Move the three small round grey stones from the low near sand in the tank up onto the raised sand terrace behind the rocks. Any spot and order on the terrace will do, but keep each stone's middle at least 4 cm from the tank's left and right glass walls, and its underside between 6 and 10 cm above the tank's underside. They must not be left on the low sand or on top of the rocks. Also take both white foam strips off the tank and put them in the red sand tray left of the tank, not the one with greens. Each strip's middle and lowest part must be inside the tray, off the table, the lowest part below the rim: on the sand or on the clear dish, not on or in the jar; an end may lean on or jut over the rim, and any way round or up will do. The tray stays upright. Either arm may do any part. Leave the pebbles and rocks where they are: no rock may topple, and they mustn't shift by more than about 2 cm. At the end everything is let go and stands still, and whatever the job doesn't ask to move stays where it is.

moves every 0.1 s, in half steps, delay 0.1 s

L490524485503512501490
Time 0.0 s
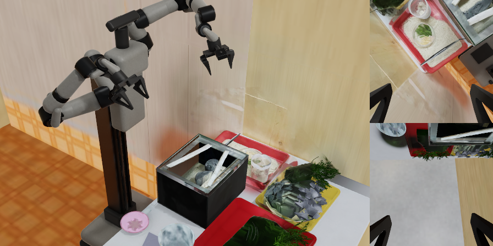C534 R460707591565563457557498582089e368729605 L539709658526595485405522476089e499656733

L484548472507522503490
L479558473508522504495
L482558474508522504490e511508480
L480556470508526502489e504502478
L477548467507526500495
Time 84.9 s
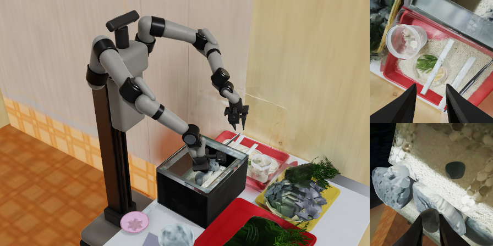C534 R525802603529591531493534406018e451699602 L561768633520597487404522519033e521695712

R551516514490506485500
R543520517492508488500
R551524504487514485500
R547526509489514484500
R537528518492512488500
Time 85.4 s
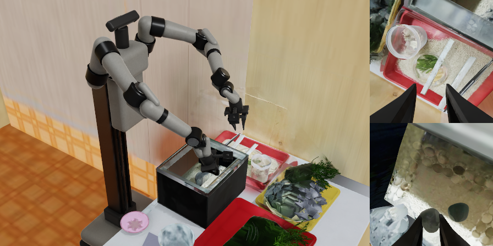C534 R537807605543588519489526404018e454705604 L561768633520597487404522519033e521695712

R527520508494510492500
R524512503495508493500
R516504499497506495514
R513500498497504495513
R507500500498502497508
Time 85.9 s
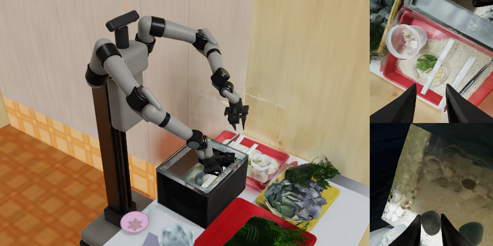C534 R541811607548586515485525404026e456710606 L561768633520597487404522519033e521695712

R506498498
R506498498
R506498498
R506486498496498501500
R507474495493494500500
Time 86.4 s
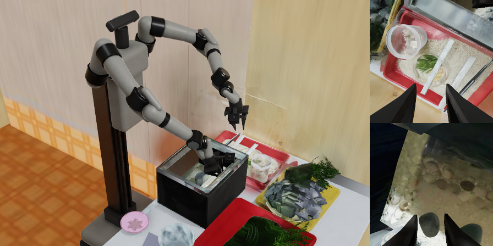C534 R542811607549586513484524404030e456710606 L561768633520597487404522519033e521695712

R507458493493492500500
R504452492494492502500
R497472488494496502500
R492492488
R491504497
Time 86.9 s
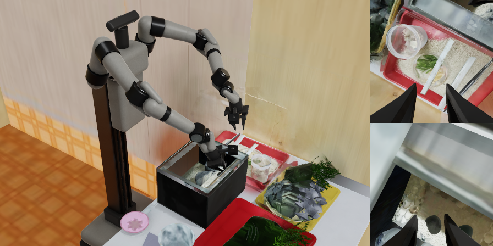C534 R545802606550586512489520403030e456705605 L561768633520597487404522519033e521695712

R492504498
R493504497
R493504497
R495504496
R496502498
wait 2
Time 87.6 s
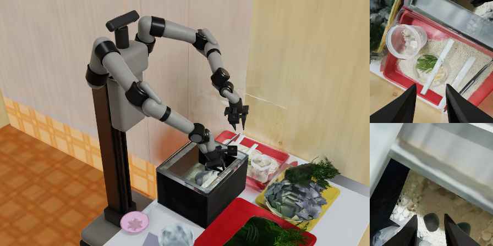C534 R544802605549586511489519403030e455704605 L561768633520597487404522519033e521695712

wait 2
R481478496503498505500
R463458492505498511500
R453436481505500514505
R452424480503500512505
R449426482503500512506
R450430481503504512500
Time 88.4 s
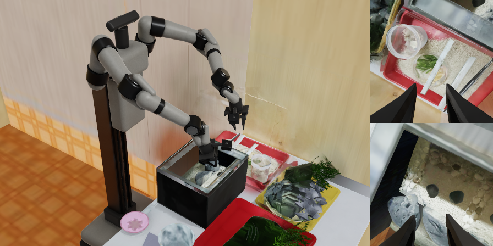C534 R533791604540590516488523403035e449694601 L561768633520597487404522519033e521695712

R456436482502506511500
R458442485501506509500
R476466490
R493488493
hold
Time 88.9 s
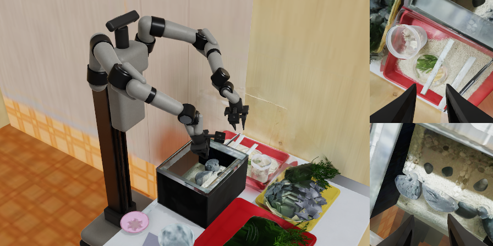C534 R524778601534593516482523404037e442683599 L561768633520597487404522519033e521695712

hold
hold
hold
hold
hold
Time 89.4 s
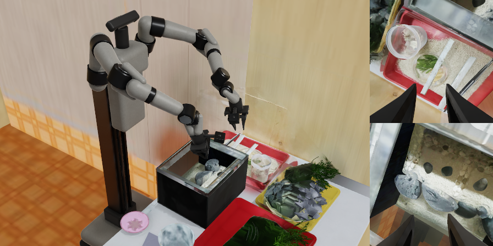C534 R524778601534593516482523404037e442683599 L561768633520597487404522519033e521695712

hold
hold
hold
hold
hold
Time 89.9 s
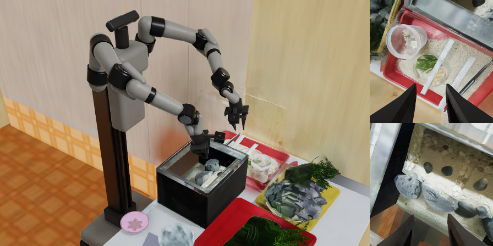C534 R523778601534593516482523404037e442683599 L561768633520597487404522519033e521695712

hold
hold
hold
hold
hold
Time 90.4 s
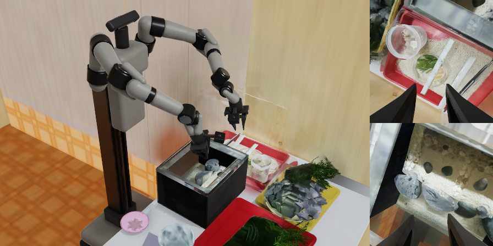C534 R523778601534593516482523404037e442683599 L561768633520597487404522519033e521695712

done
